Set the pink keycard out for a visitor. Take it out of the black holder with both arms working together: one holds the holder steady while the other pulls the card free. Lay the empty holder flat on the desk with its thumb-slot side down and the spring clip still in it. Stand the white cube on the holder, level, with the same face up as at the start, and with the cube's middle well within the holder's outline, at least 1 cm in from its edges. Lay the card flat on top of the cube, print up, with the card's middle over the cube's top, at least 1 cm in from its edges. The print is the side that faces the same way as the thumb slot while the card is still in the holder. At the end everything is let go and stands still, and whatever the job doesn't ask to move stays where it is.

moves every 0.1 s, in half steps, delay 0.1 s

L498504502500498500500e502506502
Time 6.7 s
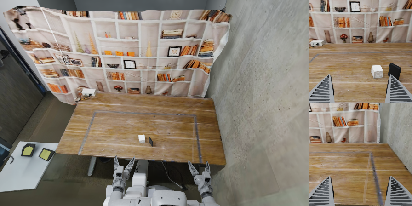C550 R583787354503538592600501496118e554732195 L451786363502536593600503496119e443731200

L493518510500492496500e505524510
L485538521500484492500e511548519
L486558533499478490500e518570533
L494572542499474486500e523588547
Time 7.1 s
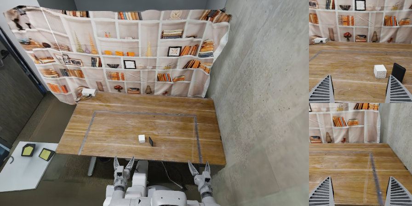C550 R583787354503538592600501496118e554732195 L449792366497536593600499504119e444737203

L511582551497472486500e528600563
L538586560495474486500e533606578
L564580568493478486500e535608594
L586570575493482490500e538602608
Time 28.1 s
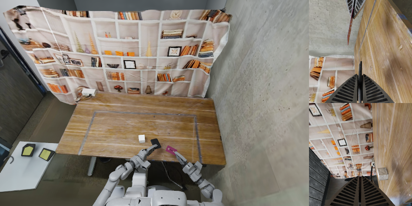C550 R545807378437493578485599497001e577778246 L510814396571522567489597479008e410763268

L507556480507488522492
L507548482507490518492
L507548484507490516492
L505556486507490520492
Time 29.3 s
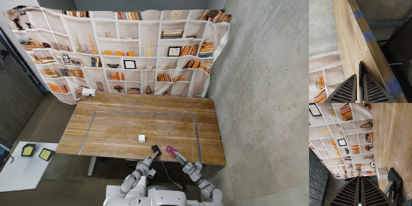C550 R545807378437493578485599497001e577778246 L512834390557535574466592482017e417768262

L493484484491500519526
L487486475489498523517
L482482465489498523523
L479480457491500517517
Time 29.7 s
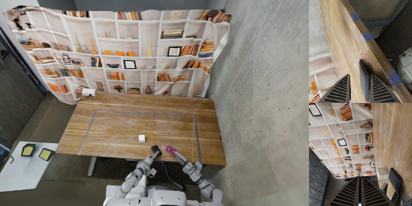C550 R545807378437493578485599497001e577778246 L511832387550548572453585476046e414766260

L482454467494500508510
L489430477
L495424484
L495432484
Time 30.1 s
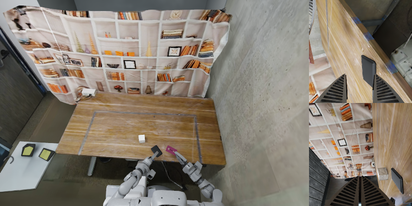C550 R545807378437493578485599497001e577778246 L507822382547554570447581473058e411762256

L497462490478476465500
L504486494456450432500e570536434
L500496500447436419500e602548422
L500496502447434415500
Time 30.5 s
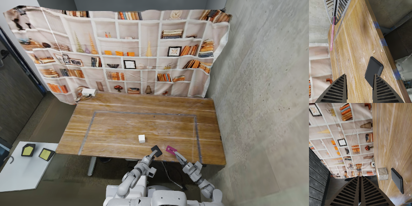C550 R545807378437493578485599497001e577778246 L507816380548554570480584449058e416763249

L498496502447434415500
L496498502445436417500
L496496502467460450500
L496494502489486483500
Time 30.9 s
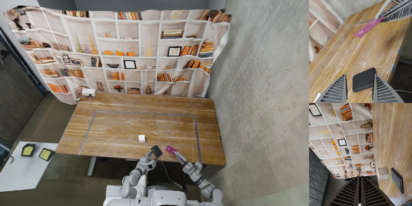C550 R545807378437493578485599497001e577778246 L507817380547553570546554429058e437770238

L500496500
hold
hold
hold
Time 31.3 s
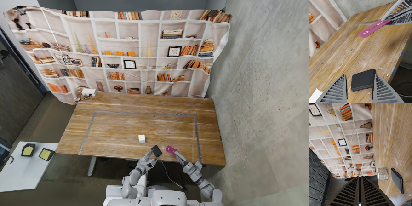C550 R545807378437493578485599497001e577778246 L506816380547553570550550429058e440770237

hold
hold
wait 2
L500498504502498500500e502500498
L503488514504496496500e500502502
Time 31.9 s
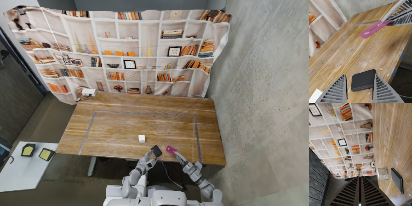C550 R545807378437493578485599497001e577778246 L506816380547553571551550429058e440770237

L505476526505492490500e498504508
L506466540509488483500e497506514
L503460552511484479500e497508520
L499456558511480475500e496512526
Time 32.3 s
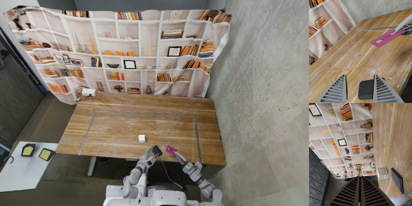C550 R545807378437493578485599497001e577778246 L507809386546544577560548436058e440771239

L492454565508478473500e496512530
L482458567508474473500e496514534
L474462568506470472500e494512536
L466474562502470472500e492512539
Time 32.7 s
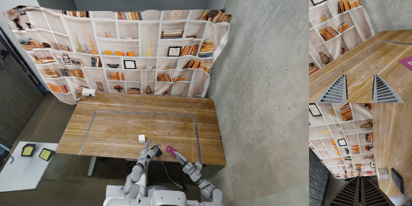C550 R545807378437493578485599497001e577778246 L505799400539530587579537451058e439773245

L457486559501468474500e492512541
L453500553497466474500e494512540
L453518545493468476500e494510542
L450530537489468479500e494510542
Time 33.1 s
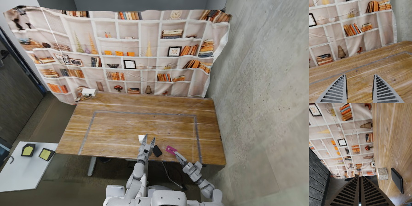C550 R545807378437493578485599497001e577778246 L496797411523525594594519472058e438776252

L451542527485468483500e494508542
L457550517483472487500e494506540
L460556508483474489500e494506538
L464556502483476491500e494504536
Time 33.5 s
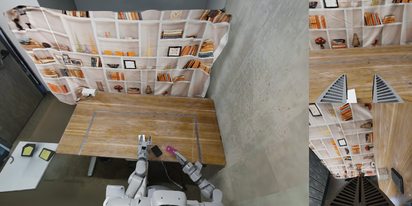C550 R545807378437493578485599497001e577778246 L486805415506533594600504492058e437777260

L470556496482480495500e494504534
L473552492482484497500e496502530
L479544489484486499500e498502526
L483536489488488501500e497502522
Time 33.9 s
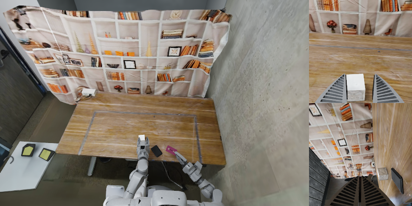C550 R545807378437493578485599497001e577778246 L480816413495544589600499506058e436778266

L490528493492492500500e497500516
L492518494494496500500e497500510
L496508498e498500504
hold
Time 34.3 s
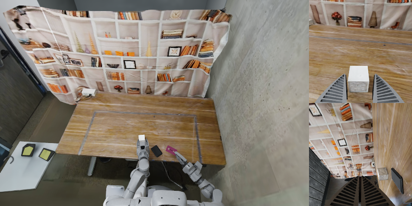C550 R545807378437493578485599497001e577778246 L479821412491549586599499511058e436778269

hold
hold
hold
L498500500500500502537
L498500500500500502537
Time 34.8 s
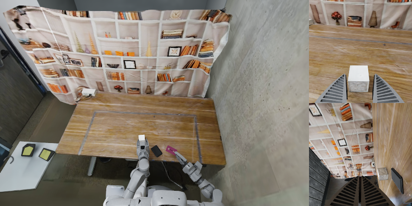C550 R545807378437493578485599497001e577778246 L478821412491549586599499511066e436778269

L498502500500500500521
hold
hold
hold
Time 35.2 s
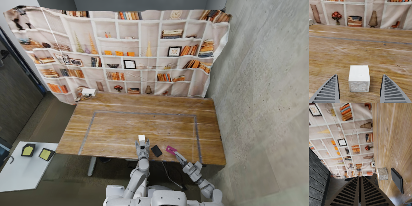C550 R545807378437493578485599497001e577778246 L478821412490550586599500511094e436778269

hold
L498514508
L497526516
L494542528
L494552536
L496536528
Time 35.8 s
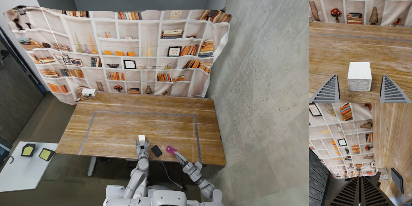C550 R545807378437493578485599497001e577778246 L477829415491550586599500511094e436778271

L497524522
L499524522
L501516514502500500495
L502500508502500500495
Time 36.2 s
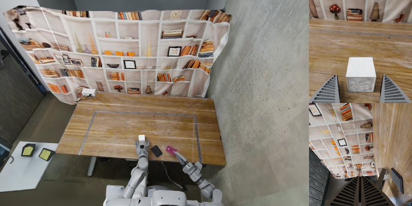C550 R545807378437493578485599497001e577778246 L476835419490550586599500511093e437778275

L504496504500500500492
L502496502500500500492
L502498502500500500492
L502498500500500500492
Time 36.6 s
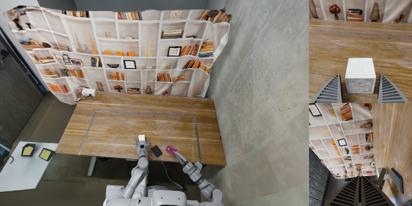C550 R545807378437493578485599497001e577778246 L477835420490550586599500511082e437778275

L502498500500500500492
L500498500500500500492
L500498500500500500492
L500500500500500500492
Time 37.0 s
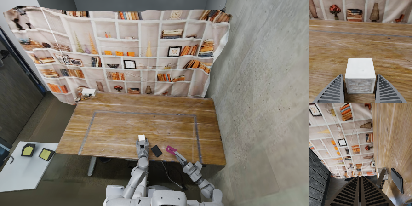C550 R545807378437493578485599497001e577778246 L477835420490550586599500511069e437778275

L500500500500500500492
L500500500500500500492
L500500500500500500495
L500500500500500500495
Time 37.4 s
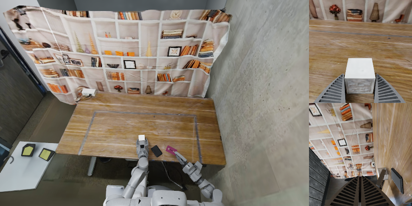C550 R545807378437493578485599497001e577778246 L477835420490550586599500511065e437778275

L502486498500500500506
L504472498
L519466487500506500500
L531466474500514498500
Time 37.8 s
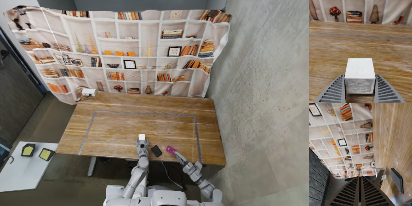C550 R545807378437493578485599497001e577778246 L478831419491549587599500511065e436778275

L546482459500526498500
L553498451500534500500
L532508464498524502500
L534506464498526502500
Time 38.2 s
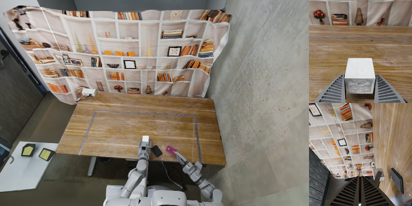C550 R545807378437493578485599497001e577778246 L486827413506549587600500494065e429775271

L552502457500534500500
L534504466500524500500
L534502466500522500500
L546500461500528498500
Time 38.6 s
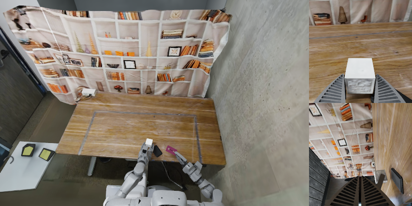C550 R545807378437493578485599497001e577778246 L494828406521549584597500476065e421771269

L536500466500524500500
L528500472500520500500
L531498474500520498500
L529498476500518498500
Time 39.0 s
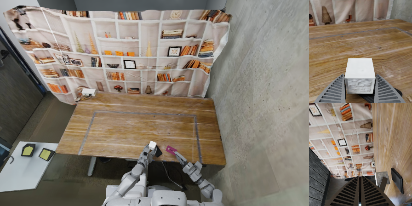C550 R545807378437493578485599497001e577778246 L502828400534550580592500460065e415767270

L523498481500514500500
L521496483502512500500
L514496491502508498500
L510496493500506500500
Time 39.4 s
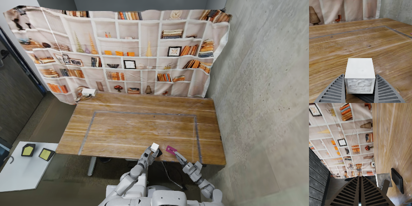C550 R545807378437493578485599497001e577778246 L506828396542550576588500452065e412765271

L508500494500506500500
L510500491500508500500
L510498491500506498500
L510498493500506500500
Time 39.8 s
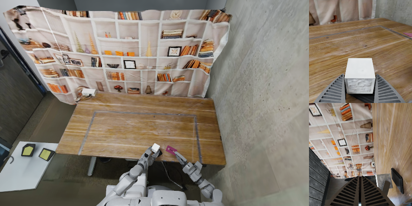C550 R545807378437493578485599497001e577778246 L508828394545550574586500448065e410764271

L512498493500506498500
L510498495
L504498498
hold
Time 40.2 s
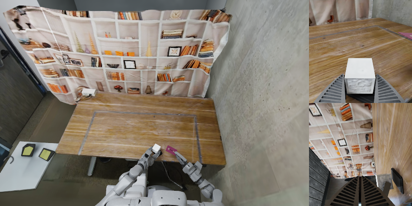C550 R545807378437493578485599497001e577778246 L509828393547550573584500446065e410763272

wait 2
L502504500
L502510500
L502518498
L500520502
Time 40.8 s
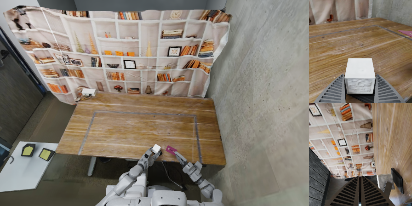C550 R545807378437493578485599497001e577778246 L510830393547550573584499446065e410763272

L498516504
L500510504
Re512498497 L500504502502500502521
Re512498497 L500500502502500500521
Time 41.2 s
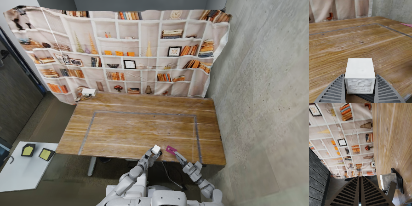C550 R545807378437492578485599497001e577778246 L510833393547550573584499446068e410764272

L500500504502500500514
L498500502
hold
hold
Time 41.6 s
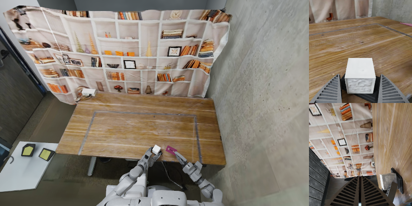C550 R545807378437493577485599497001e578778246 L510833393547549573584500446083e410764272

hold
R480508507502502498500 L493490490
R463516512502502494500 L487484479
R445524519502504492500 L480476465
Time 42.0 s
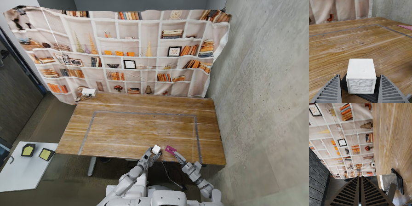C550 R543808379438493578485599498001e576778245 L509832392547549573584500446083e409763270

R439526524501506490500 L475474455
R437526526503506490500 L475474449
R441524525503506490500 L477476449
R449520525502506492500 L481478455
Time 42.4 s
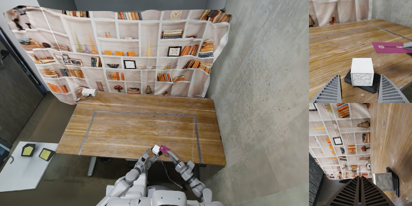C550 R531814383440496580492600499001e568778245 L503825385547549574584501446083e404757264

R457518521502504494500 L486484463
R465514518502504494500 L488488469
R473512516502504494500 L491490475
R484506509 L497494484
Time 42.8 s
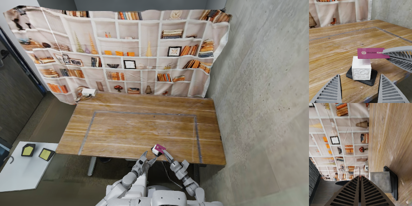C550 R523817386442498582496600500001e563778246 L500822379547549573584501446083e400752259

R486506507 L497496488
R484508507500500496500 L495494490
R484506507 L495494490
R488504507 L497496490
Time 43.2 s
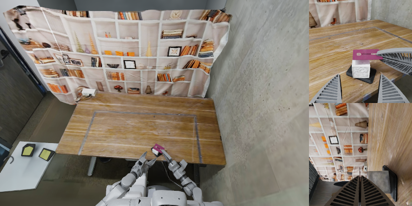C550 R520819387443498582497600500001e561778246 L499821377547549573584500446083e399750257

R488504507502500496500 L498496492
R488506507 L498496492
R488504507 L500494492
R488504507502502498500 L500494492
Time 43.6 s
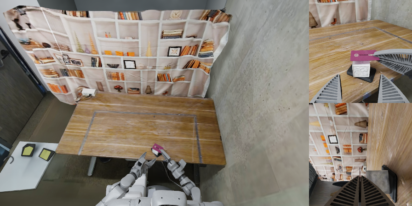C550 R519820388443499582499600500001e560778247 L498820376547549573584500446084e399748256

R492502504 L500496494
R496502502
hold
hold
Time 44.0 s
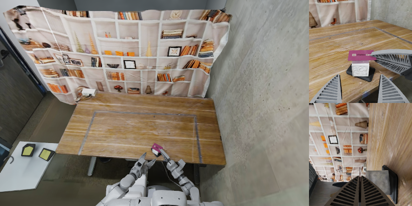C550 R518820389444498583499600501001e559777247 L498819375547549573584500446084e398747255

hold
hold
hold
hold
hold
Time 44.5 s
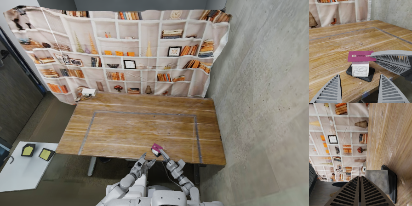C550 R517820389444499583499600501001e558777247 L498819375547549573584500446084e398747255

R500502500
R500506500
R500514500
R502520500
R502518500
R502514500
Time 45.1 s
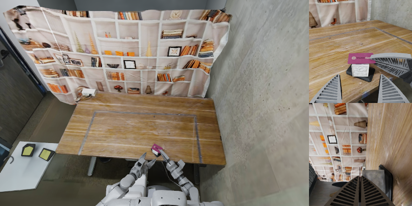C550 R517823389444499583499600501001e559778248 L498819375547549573584500446084e398747255

R502506500500500500522
R502506498498500498522
R502504498498500498516
hold
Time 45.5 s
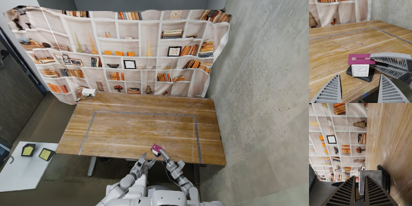C550 R517824389444499583500600501019e559778249 L498819375547549573584500446084e398747255

hold
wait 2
R509500487
R519500475
R526494462
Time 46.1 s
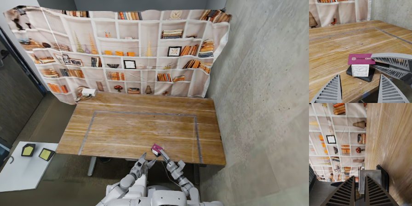C550 R518824387444499583500600501020e559778247 L498819375547549573584500446084e398747255

R526486460
R524486463
R518488469
R511494481
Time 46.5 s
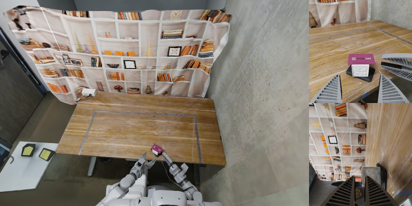C550 R523822381444500583500600501020e561776241 L498819375547549573584500446084e398747255

R513482477
R522468469
R515478475
R503494488
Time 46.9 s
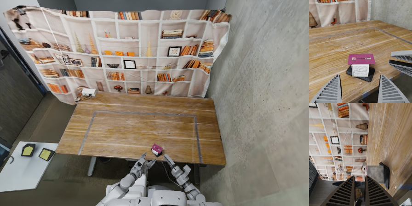C550 R526818376444499583500600501020e563774236 L498819375547549573584500446084e398747255

hold
hold
hold
hold
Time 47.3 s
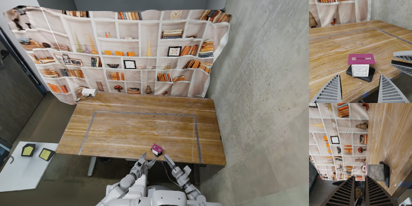C550 R527818375444499583500600501020e563774235 L498819375547549573584500446084e398747255

hold
hold
hold
hold
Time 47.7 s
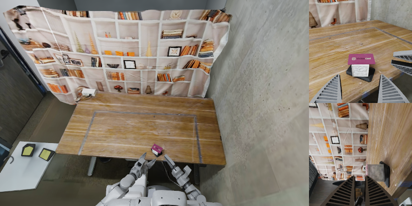C550 R527818375444499583500600501020e563774235 L498819375547549573584500446084e398747255

hold
hold
hold
hold
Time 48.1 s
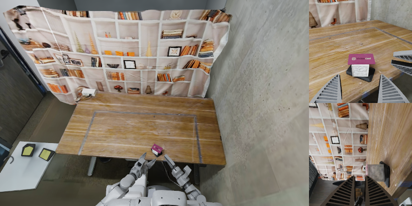C550 R527818375444499583500600501020e563774235 L498819375547549573584500446084e398747255

hold
hold
hold
hold
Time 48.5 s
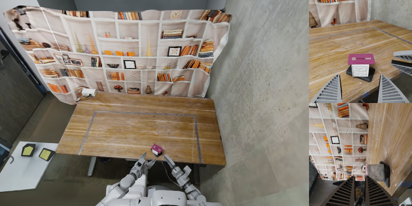C550 R527818375444499583500600501020e563774235 L498819375547549573584500446084e398747255

done
